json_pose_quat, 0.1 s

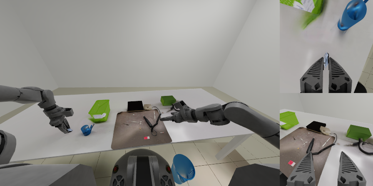R 344 -200 114, 61 36 -71, 51 -86 0, 118. L 281 617 18, 0 0 -100, -93 -37 0, 22. Base. Camera -122 25 609, 87 0 -50, 0 -100 0
{"right": {"position": [0.344, -0.200, 0.114], "rotation": [0.099, -0.892, -0.242, -0.369], "gripper": 0.118}, "left": {"position": [0.281, 0.617, 0.018], "rotation": [0.001, 0.828, -0.560, -0.001], "gripper": 0.022}, "base": [0.000, 0.000, 0.000]}

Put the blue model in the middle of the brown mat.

{"left": {"position": [0.282, 0.616, 0.018], "gripper": 0.016}}
